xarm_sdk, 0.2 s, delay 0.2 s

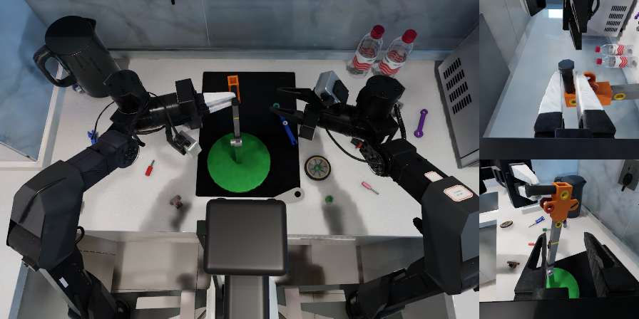R 388 -108 361, 40 91 -10, 91 -41 -2, 35. L 386 -4 386, 17 -99 4, -2 -5 -100, 9. Camera 74 -20 929, 32 0 -95, -4 -100 -1
right.set_servo_cartesian([388.5, -108.5, 361.4, -166.4, -83.9, 52.3])
right.set_gripper_position(294)
left.set_servo_cartesian([385.9, -3.8, 386.0, -87.6, -1.7, -170.5])
left.set_gripper_position(75)

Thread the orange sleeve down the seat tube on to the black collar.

right.set_servo_cartesian([388.6, -108.5, 361.3, -165.5, -83.8, 51.4])
right.set_gripper_position(293)
left.set_servo_cartesian([383.6, -4.0, 371.1, -88.2, -2.5, -170.3])
left.set_gripper_position(0)
